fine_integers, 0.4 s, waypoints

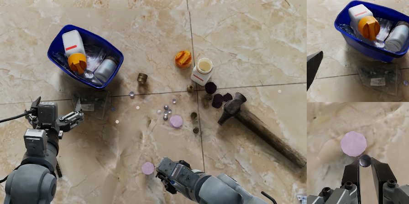R 224 -29 62, 31 43 -85, 81 -58 0, 14. L 417 223 226, 80 -10 -59, -13 -99 0, 101. Camera 128 -2 1329, 23 -2 -97, -8 -100 0
22375,-2850,6226,-24909,-12758,-7138,1406,41728,22291,22603,27530,-1765,13902,10140

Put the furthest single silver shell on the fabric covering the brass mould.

21548,-1995,6122,-24899,-12774,-7124,1102,41728,22291,22603,27530,-1765,13902,10140
